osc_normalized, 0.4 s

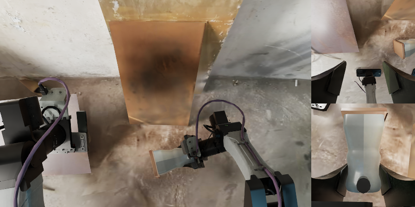R 249 -48 69, -24 88 -41, 97 26 -1, 62. L 269 270 314, 49 -1 -87, 0 -100 2, 87. Camera 152 4 921, 34 5 -94, 2 -100 -5

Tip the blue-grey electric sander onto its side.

[-0.012, 0.006, -0.001, 0.021, 0.000, -0.010, -1.00, 0.000, 0.000, 0.000, 0.000, 0.000, 0.000, -1.00]
